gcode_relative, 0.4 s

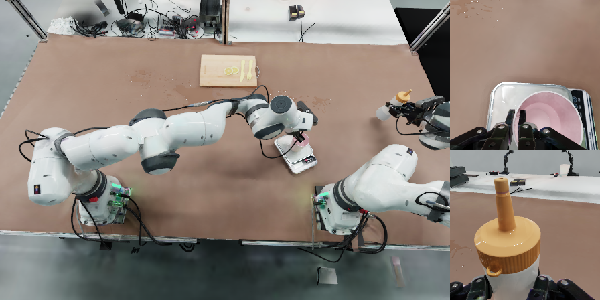R 452 -827 139, 83 31 -47, 35 -94 0, 43. L 274 -350 103, 16 -43 -89, -86 -50 9, 7. Camera -231 -16 1026, 41 0 -91, 3 -100 2

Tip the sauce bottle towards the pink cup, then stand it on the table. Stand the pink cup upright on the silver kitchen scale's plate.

T1 G91 G1 X0.0 Y0.0 Z0.0 A0.0 B0.0 C0.0 S3.2
T2 G91 G1 X-0.6 Y-0.3 Z0.2 A0.0 B0.0 C0.0 S0.3
